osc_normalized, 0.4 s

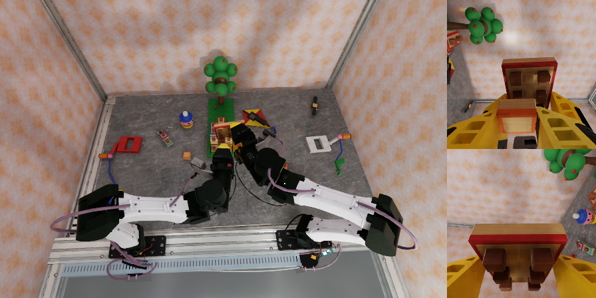R 273 -54 317, 91 42 0, 5 -10 -99, 63. L 221 -22 297, 99 -15 6, -4 7 100, 31. Camera -175 4 956, 52 -3 -85, -5 -100 0

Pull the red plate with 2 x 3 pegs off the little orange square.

[0.003, -0.001, 0.002, 0.000, 0.000, 0.000, 0.54, 0.005, 0.005, 0.000, -0.002, -0.002, 0.004, 1.00]
